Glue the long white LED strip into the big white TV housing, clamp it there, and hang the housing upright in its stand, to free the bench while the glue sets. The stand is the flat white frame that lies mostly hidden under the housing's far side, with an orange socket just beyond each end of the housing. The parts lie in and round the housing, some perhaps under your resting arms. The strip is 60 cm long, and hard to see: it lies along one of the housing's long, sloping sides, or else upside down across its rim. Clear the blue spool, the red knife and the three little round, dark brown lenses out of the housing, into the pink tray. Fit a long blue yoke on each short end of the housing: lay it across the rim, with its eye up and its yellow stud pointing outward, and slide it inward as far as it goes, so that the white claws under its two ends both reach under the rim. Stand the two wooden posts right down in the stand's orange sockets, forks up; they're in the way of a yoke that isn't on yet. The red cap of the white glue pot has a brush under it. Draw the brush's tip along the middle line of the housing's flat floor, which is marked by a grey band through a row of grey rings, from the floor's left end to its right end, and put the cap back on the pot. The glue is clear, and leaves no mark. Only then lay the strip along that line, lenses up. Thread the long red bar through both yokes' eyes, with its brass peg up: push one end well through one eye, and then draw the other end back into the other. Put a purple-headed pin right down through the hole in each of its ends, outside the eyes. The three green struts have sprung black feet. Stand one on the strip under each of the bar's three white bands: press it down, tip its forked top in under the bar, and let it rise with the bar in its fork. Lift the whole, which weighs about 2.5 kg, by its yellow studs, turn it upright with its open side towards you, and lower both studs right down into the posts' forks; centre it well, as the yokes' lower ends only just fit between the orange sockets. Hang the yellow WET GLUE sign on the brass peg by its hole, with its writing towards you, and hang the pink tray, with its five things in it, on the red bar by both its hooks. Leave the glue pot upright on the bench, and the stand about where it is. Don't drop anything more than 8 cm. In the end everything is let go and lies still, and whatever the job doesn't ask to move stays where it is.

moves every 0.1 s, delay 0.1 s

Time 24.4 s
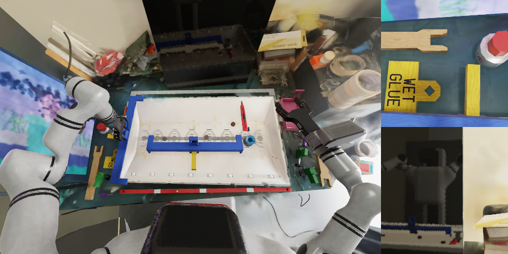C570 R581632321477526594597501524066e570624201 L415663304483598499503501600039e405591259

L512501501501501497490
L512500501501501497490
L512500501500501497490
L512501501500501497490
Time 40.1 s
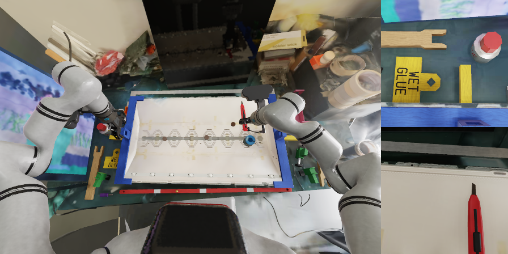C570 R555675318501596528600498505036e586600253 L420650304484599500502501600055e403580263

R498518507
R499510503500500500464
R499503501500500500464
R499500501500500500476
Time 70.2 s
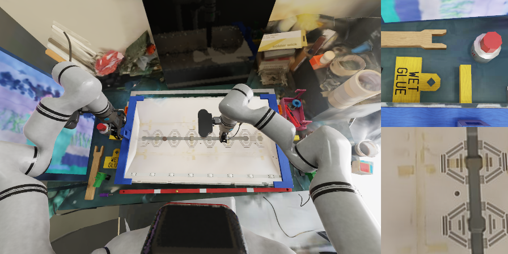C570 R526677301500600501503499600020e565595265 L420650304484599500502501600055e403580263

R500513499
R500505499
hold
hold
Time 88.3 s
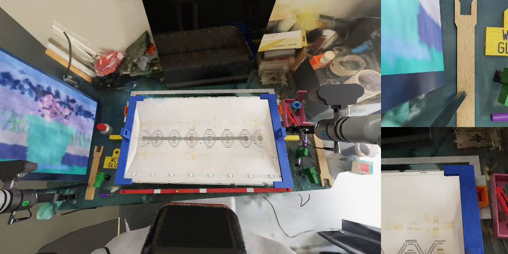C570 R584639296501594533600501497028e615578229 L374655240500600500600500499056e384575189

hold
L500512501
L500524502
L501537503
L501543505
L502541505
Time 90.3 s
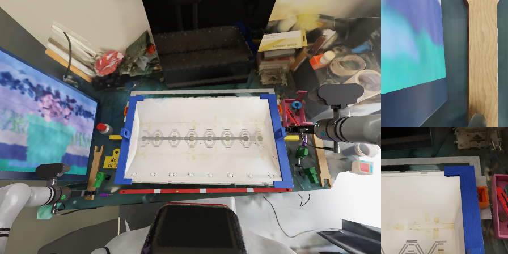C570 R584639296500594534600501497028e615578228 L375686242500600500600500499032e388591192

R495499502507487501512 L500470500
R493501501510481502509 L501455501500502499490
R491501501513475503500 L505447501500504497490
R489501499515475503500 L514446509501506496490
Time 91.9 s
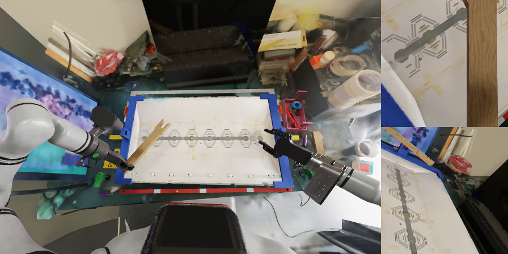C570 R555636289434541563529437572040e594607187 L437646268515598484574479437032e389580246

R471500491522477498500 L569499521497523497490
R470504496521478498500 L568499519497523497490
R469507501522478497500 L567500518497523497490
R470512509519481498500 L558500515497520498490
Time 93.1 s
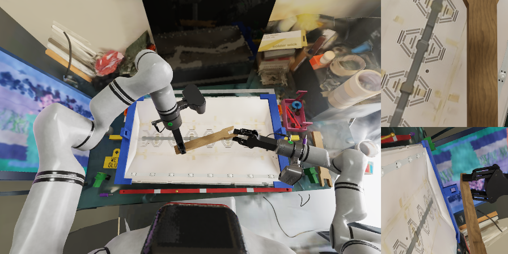C570 R533644294409519536492405530040e589616216 L484646282508595469529468410032e435575277

R489499496
R478499493
R472500492
R472501494
R475502498
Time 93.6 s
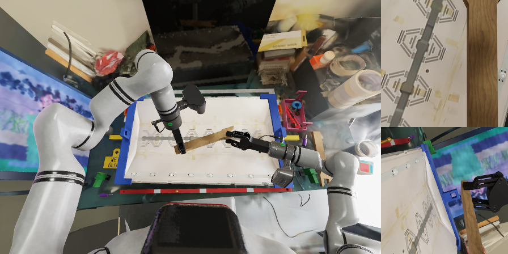C570 R523644291408520535491405530040e585619212 L483646282508595469529468410032e435575277

R478503502
R482503505
R484503506
R490502504500501500460
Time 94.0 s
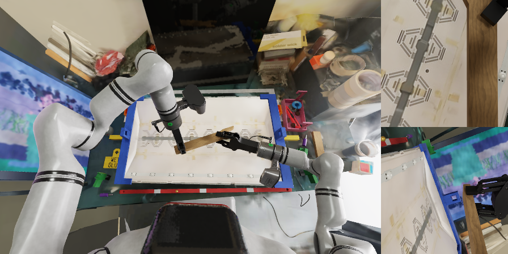C570 R516645292409519535492405530040e582621211 L484646282508595469529468410032e435575277

R496500501500500500460
R500500500500500500473e505498499
R500500500500500500487e506497499
R500500500500500500487
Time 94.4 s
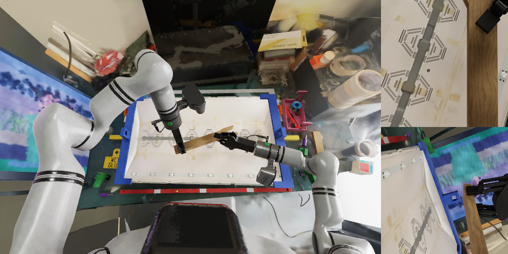C570 R514645293409519536492405530014e581621212 L483646282508595470529469410032e435575277

R500500500500500500487
hold
hold
L501500499500500500522
L501500499500500500522
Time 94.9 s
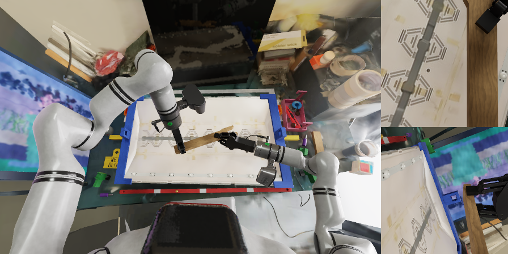C570 R514645293409519535492405530014e582621212 L483646282508595470529469410033e435575277

L501500499500500500520
L499501502501499501505
L498491505
L496482508
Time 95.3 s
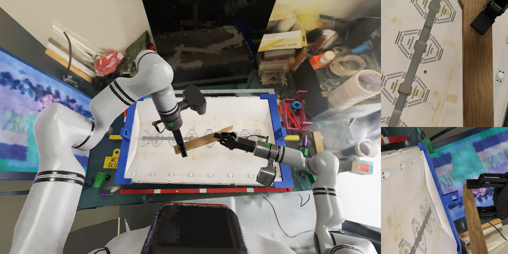C570 R514645293409519535492405530014e582621212 L484645281508595469528468409053e436574277

L495475511
L495474511
L496478510
L496483508
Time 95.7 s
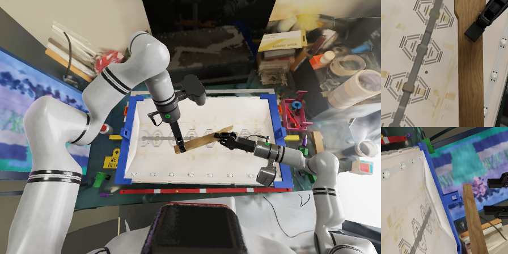C570 R514645293409519535492405530014e582621212 L483635285508595469528468409053e437569278

L496492505
L497497503e498492500
L497500502e498494500
L498500504
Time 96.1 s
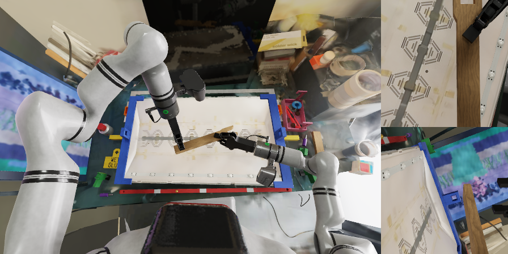C570 R514645293409519535492405530014e582621212 L483633285508595469528468409053e437566278

L497501503
L498501503
L498500503
L497500502
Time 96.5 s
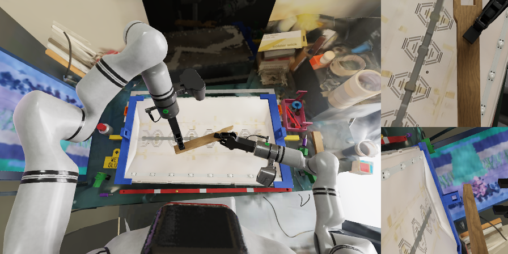C570 R514645293409519535492405530014e582621212 L483632285508595469528468409053e437565278

L497501502
L497501502
L497501502
L497501502
L497501502
L497501503
L497501503
L498501502
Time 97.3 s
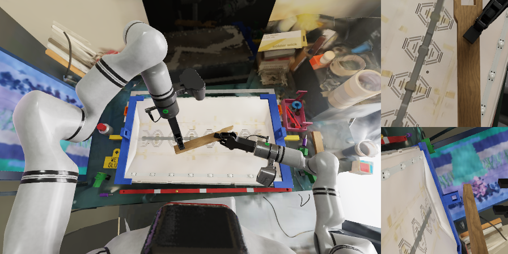C570 R514645293409519535492405530014e582621212 L483633286508595470528469409053e437565278

L498501502
L498501502
L498501502
L498501502
L498501502
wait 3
R508489504501500496490 L489501502502494500500
R515478508502500492490 L479502505505488500500
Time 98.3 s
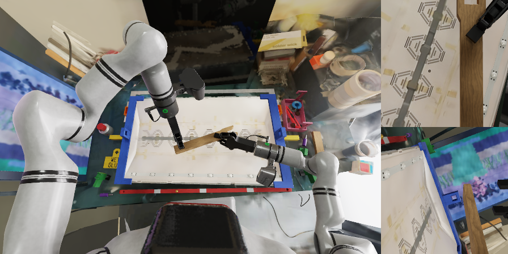C570 R515644293409521535490405531014e585619212 L481633286508595471532470410053e433566277

R525466513505501487490 L465503508507481500500
R530459515506500483490 L457504510509476500500
R535454518507500480490 L449505511511473501500
R537454520507499479490 L447505512511472501500
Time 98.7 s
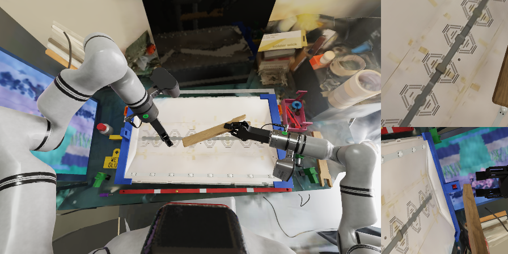C570 R526627299415536538472408525014e596610216 L466634290515598487559481422053e413568270

R541464522508499477490 L446506512511472501500
R544472523509499476490 L446506512511472501500
R551487525509500473490 L447505511511473502500
R555496529509501471490 L446505510511472502500
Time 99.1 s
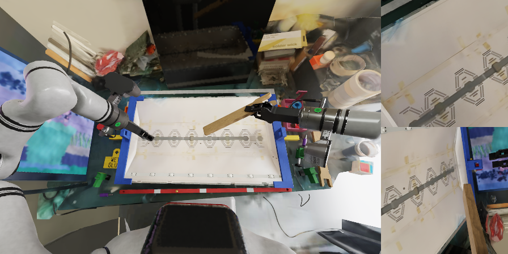C570 R541616307428555542447417516014e608596225 L448636294515599507583491445053e395569258

R558500530509501469490 L449505509511473501500
R558500531509500469490 L450506509510474501500
R560501531509501469490 L457505507509478501500
R560502531510501470490 L464504506507482501500
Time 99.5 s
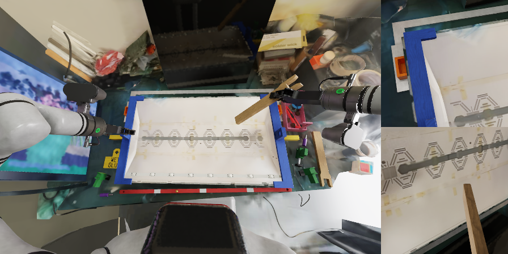C570 R564617318456574551417445508014e612582232 L429638299508596526598498479053e384570242

R557509530510501471490 L474503504505487501500e494509483
R554516529509501473490 L481502503504490501500e497510488
R544517524507500477490 L492502500502495500500
R537515521506501481490 L498501499
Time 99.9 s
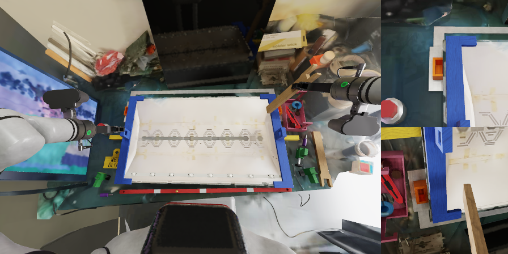C570 R589623331490578561401485503014e613578233 L418639301501594534600500497053e382572235

R527511515505501486490
R519508511504500490490
R509504506502500495490
R504502502
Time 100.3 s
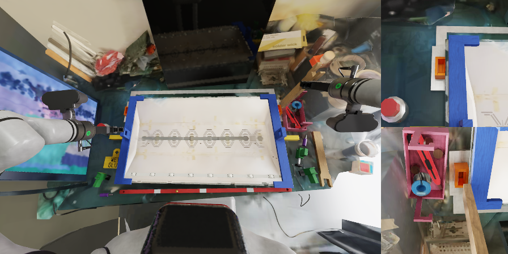C570 R596626335501576565400499503014e613579234 L418639300501594534600500497053e381573235

hold
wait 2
R500510501
R499520500
R498524499
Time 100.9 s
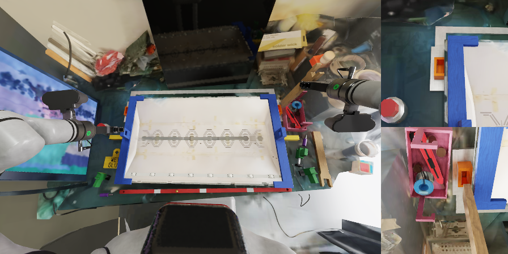C570 R597630336502576565400500504014e612581233 L418639300501594534600500497053e381573235

R499521499
R499512500
R501505499
hold
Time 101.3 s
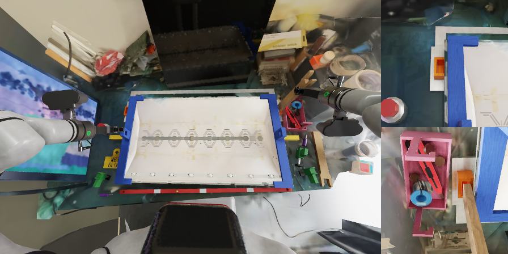C570 R596635335502576565400500504014e611585232 L418639300501594534600500497053e381573235

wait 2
R500502501
R500505501
R500506500
R500507499
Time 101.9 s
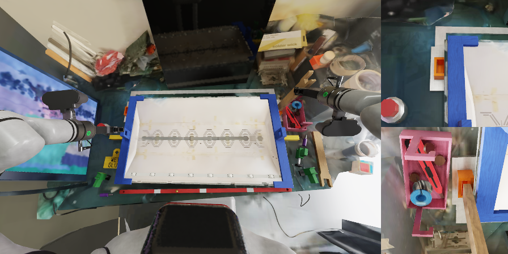C570 R596636336502576565400500504014e611586232 L418639300501594534600500497053e381573235

R500507500
R500506500
R500506500
R500507500
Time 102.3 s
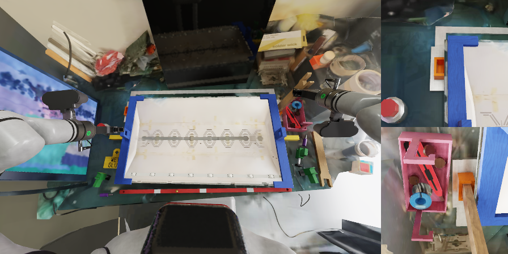C570 R596639336502576565400500504014e611587232 L418639300501594534600500497053e381573235

R500506500
R500506500
R500507499
R500506499
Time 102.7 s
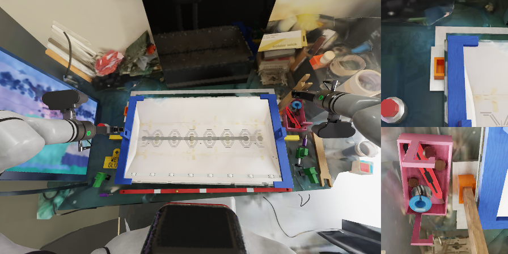C570 R596641336502576565400500504014e610588231 L418639300501594534600500497053e381573235

R500506500
R500507500
R500506500
R500506500
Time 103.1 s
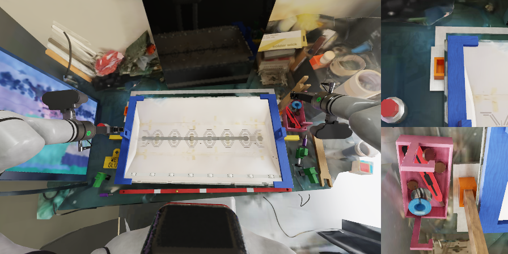C570 R596643335502576565400500504014e610590231 L418639300501594534600500497053e381573235

R500507500
R500506499
R500503499
R500500500
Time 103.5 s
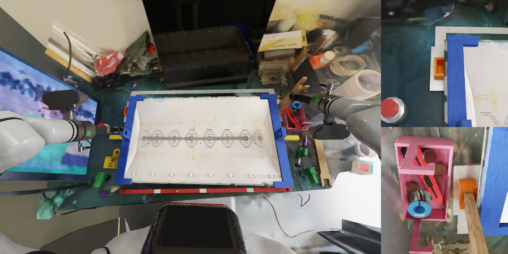C570 R597645336502575566400500504014e609590231 L418639300501594534600500497053e381573235

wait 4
R500500500500500500527
R500500500500500500527
R500500500500500500522
R500500500500500500505
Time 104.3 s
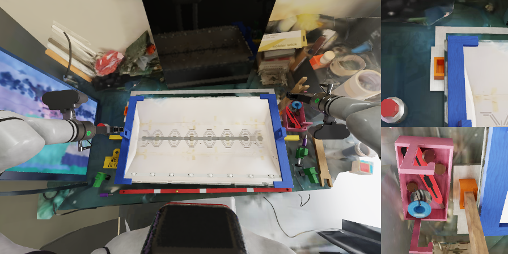C570 R596645336502576565400500504037e609590230 L418639300501594534600500497053e381573235

R500489490
R500478480
R501463477500500500513
R502454478500500499513
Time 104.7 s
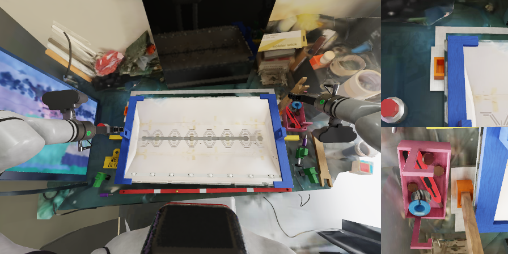C570 R596637330501576565400499504044e612586228 L418639300501594534600500497053e381573235

R504450486500500499508
R507453492498500499500
R517462488494501500500
R527472481490501500500
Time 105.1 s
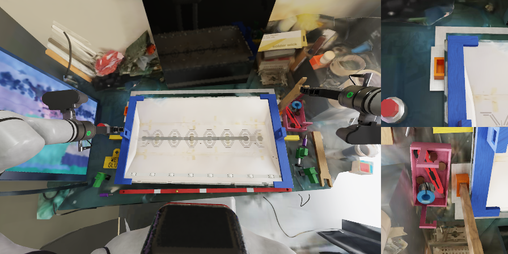C570 R599618325501578563400499503052e616574227 L418639300501594534600500497053e381573235

R542487469485502500500
R549494463482503501500
R552501460481504501500
R548503463482503501500
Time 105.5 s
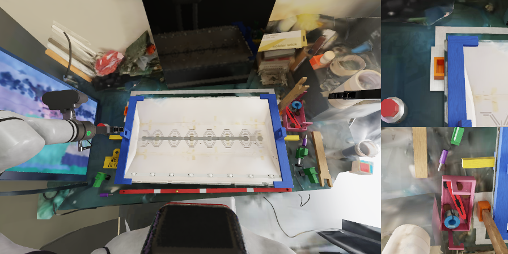C570 R617616310502591542400500506052e617563228 L418639300501594534600500497053e381573235

R538517470485502501500
R529529478489502501500
R519549485492502501500
R513561489494501501500
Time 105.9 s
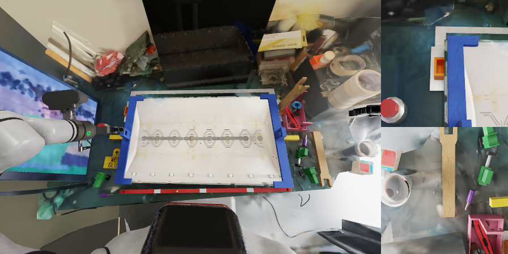C570 R631627300502597526400500509052e616563230 L418639300501594534600500497053e381573235

R510567490495500501500
R510567490496501500500
R508558492497501500500
R506550493497501501500
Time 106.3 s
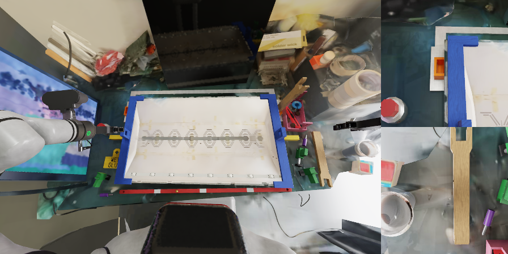C570 R635652297502598520400500509052e615573231 L418639300501594534600500497053e381573235

R505536496
R502527497498500501500
R501514499
R499505500
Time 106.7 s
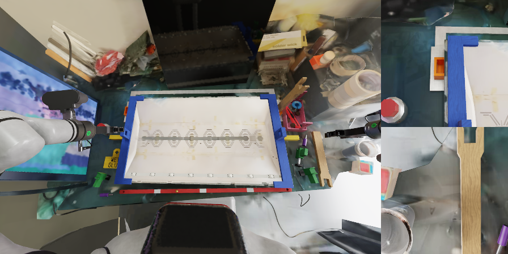C570 R637663295501598518400500509052e613578232 L418639300501594534600500497053e381573235

hold
hold
hold
R500512494
R499524488
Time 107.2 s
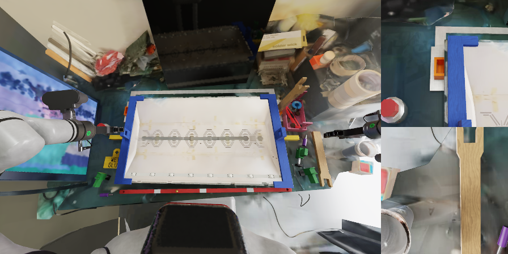C570 R636664295501598518400500509052e613579232 L418639300501594534600500497053e381573235

R498533482
R498536482499500499500
R498534488
R498530495
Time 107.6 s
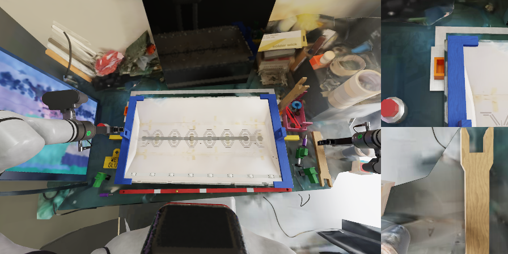C570 R636678289502599517400501509052e612586228 L418639300501594534600500497053e381573235

R499524501
R499521503
R499512503501500500460
R499504501500500500460
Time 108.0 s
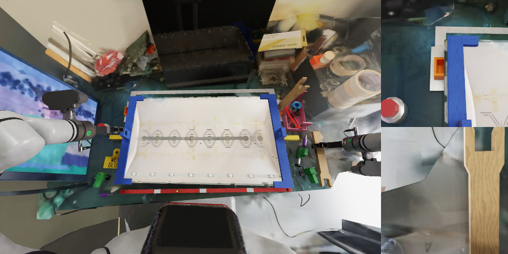C570 R636685289502598517400501509046e610590229 L418639300501594534600500497053e381573235

R500500500500500500460
R500500500500500500469
R500500500500500500469
R500500500500500500469
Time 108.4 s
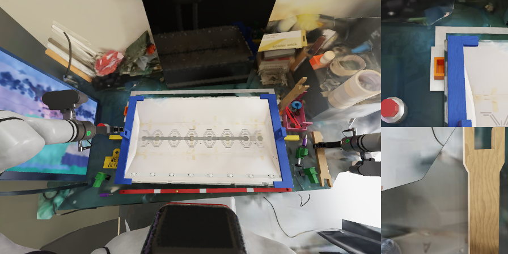C570 R636686289502598517400501509032e610590229 L418639300501594534600500497053e381573234

R500485500 L512501501501502493488
R500470500 L524501501502503486488
R501453504498503502490 L538503500503503477491
R500445506496506503490 L548504500503505471500
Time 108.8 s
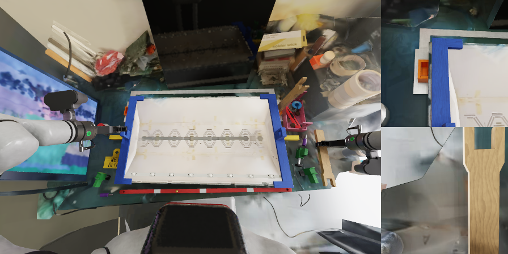C570 R635678289501599516401500510032e612586229 L425639301515592536599487493042e381577230

R491440513497510504490 L553505499503505468500
R483442513497513505490 L555503500504504467500
R465450511499518505490 L556502500504504466500
R451457511500523505490 L556501500503505466500
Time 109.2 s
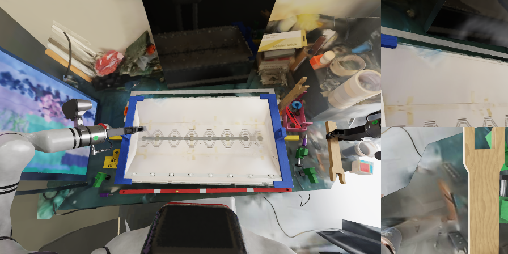C570 R630656293497599512404494529032e613576234 L446640301555574538583447482041e386592221

R440472505499524505490 L555501501503505466500e538550496
R437480504499526505490 L555500501503505467500e543547502
R432486505499525505490 L550499500502504471500
R432490505499525505490 L544497500502504475500
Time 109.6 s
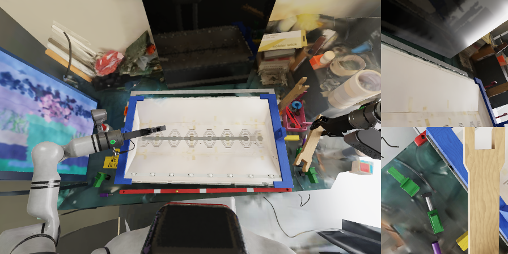C570 R602644296495599513428487568032e612575236 L469641302586537535547416472041e400611219

R431492505499525505490 L532498500502504482500
R431493504499525505490 L524498499501503486500
R429494505500525505490 L513498500500501493500
R429496505500525505490 L505499500
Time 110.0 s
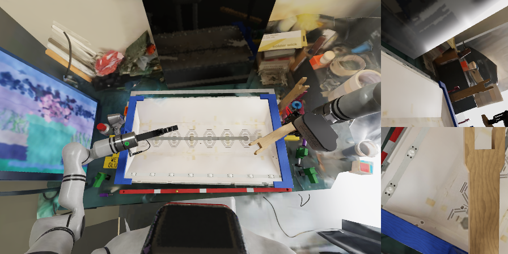C570 R574641298493599514464484592032e606579246 L479641301593519532529409470041e408617222

R429501504499525506490
R428505504499525507490
R428509504499525507490
R428511504499525507490
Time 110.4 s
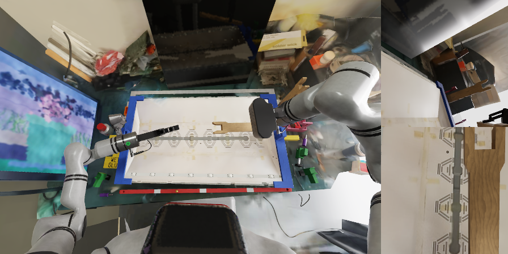C570 R547643300490598516506484599032e592584258 L479641301593518532529409470041e409617222

R429513503499525508490
R430514502499524508490
R439513502500521507490
R447511501500518506490
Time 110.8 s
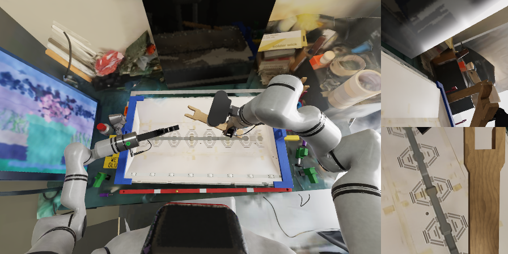C570 R524648302487597519540487591032e576590264 L479641301593518532529409470041e409617222

R461508501499513504490e471504505
R470505500499508503490e479500504
R486502501500504501490
R495501500
